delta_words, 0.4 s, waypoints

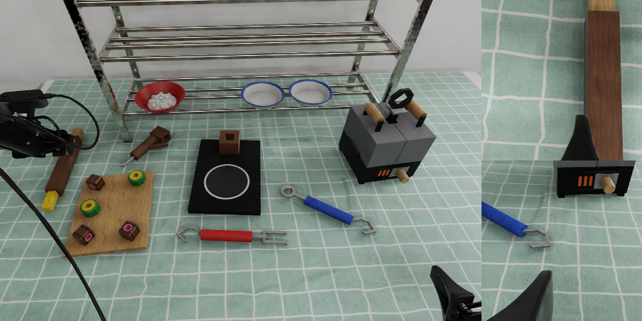R 324 413 176, -2 40 92, 100 -5 5, 100. L -408 460 471, -6 86 50, 100 1 9, 50. Camera 528, 0 72 69, 100 1 0

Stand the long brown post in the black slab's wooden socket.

L left 6 down 8 away 4 tipaway 0 close 1
